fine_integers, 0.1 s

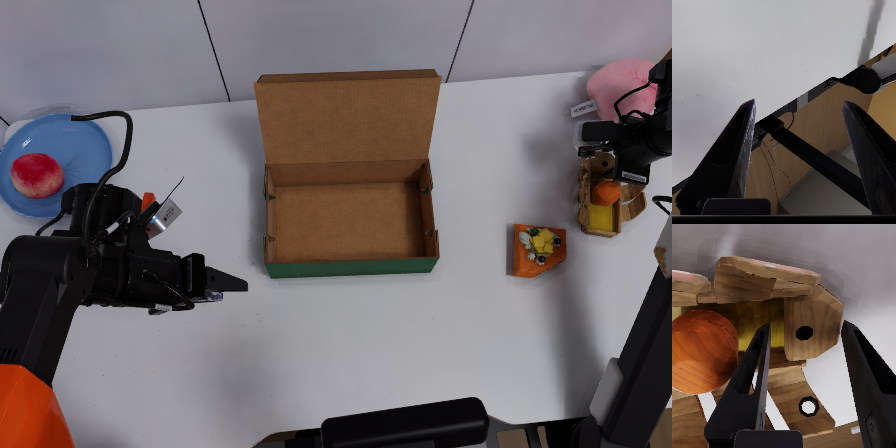R 435 -455 29, 19 6 -98, 94 -29 17, 43. L 248 169 180, -1 -71 -71, -1 -71 71, 55. Camera 74 50 870, 34 -4 -94, -11 -99 0
43526,-45450,2939,24532,18252,2914,4264,24815,16854,18018,23543,-198,-87,5507

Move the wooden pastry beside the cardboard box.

41637,-44931,2339,25155,18587,2232,4214,24806,16833,18028,23542,-198,-97,5583
